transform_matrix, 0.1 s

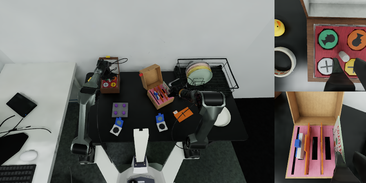R 394 -249 136, 63 31 -72, 44 -90 0, 21. L 530 208 105, 15 1 -99, -2 -100 -1, 30. Camera -167 10 1078, 51 -2 -86, -5 -100 -1
right matrix: 0.646 0.435 0.627 0.394 0.309 -0.900 0.306 -0.249 0.698 -0.004 -0.716 0.136; gripper: 0.021
left matrix: 0.989 -0.023 0.147 0.530 -0.024 -1.000 0.008 0.208 0.147 -0.011 -0.989 0.105; gripper: 0.030

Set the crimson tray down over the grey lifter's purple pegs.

right matrix: 0.645 0.436 0.627 0.394 0.310 -0.900 0.306 -0.249 0.698 -0.003 -0.716 0.136; gripper: 0.022
left matrix: 0.986 -0.022 0.168 0.535 -0.024 -1.000 0.004 0.206 0.168 -0.008 -0.986 0.099; gripper: 0.029
